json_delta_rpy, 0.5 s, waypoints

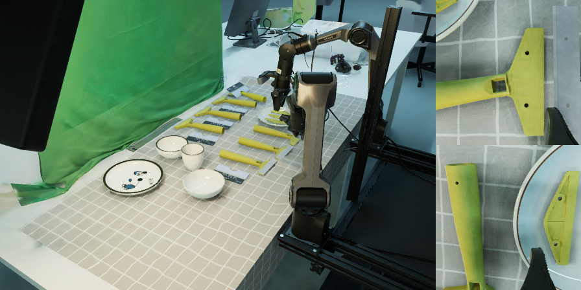R 336 -207 86, 4 8 -100, 13 -99 -8, 44. L 190 -95 51, 11 -53 -84, -99 2 -14, 18. Camera -250 1087 746, 48 -71 -52, -83 -56 0

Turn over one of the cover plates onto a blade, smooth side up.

{"right": {"position": {"x": 11.2, "y": 0.3, "z": -41.1}, "rotation": {"roll": -0.4, "pitch": 0.0, "yaw": 0.6}, "grip": 0.38}, "left": {"position": {"x": 20.8, "y": -2.2, "z": -17.4}, "rotation": {"roll": -0.1, "pitch": 0.0, "yaw": 0.3}, "grip": 0.05}}
